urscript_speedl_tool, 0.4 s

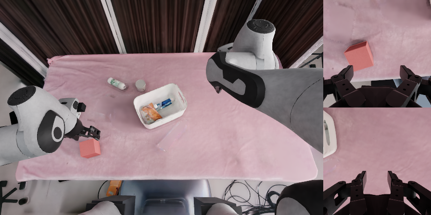R 247 664 376, 0 100 0, 92 0 39, 40. L -330 692 166, 9 99 -10, 100 -9 -2, 85. Camera 866, -3 92 40, 100 3 0

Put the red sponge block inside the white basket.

speedl(in_tool([0.000, 0.000, 0.000, 0.00, 0.00, 0.00]), a=5) # right
rq_move(135) # right
speedl(in_tool([-0.018, -0.043, 0.048, 0.01, -0.09, -0.31]), a=5) # left
rq_move(0) # left
